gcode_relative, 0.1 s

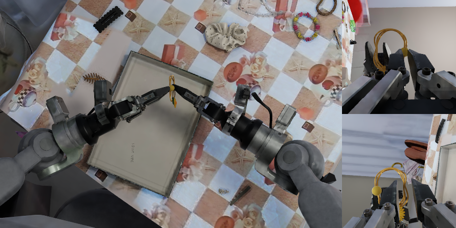R 382 -13 151, 34 94 -7, 18 -14 -97, 20. L 366 5 182, 61 -77 17, -14 10 99, 9. Camera 145 -57 1107, 19 4 -98, 23 -97 0

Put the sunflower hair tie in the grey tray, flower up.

T1 G91 G1 X0.6 Y1.7 Z-0.1 A0.0 B-0.1 C0.1 S20.1
T2 G91 G1 X0.0 Y0.0 Z0.0 A0.0 B0.0 C0.0 S0.0
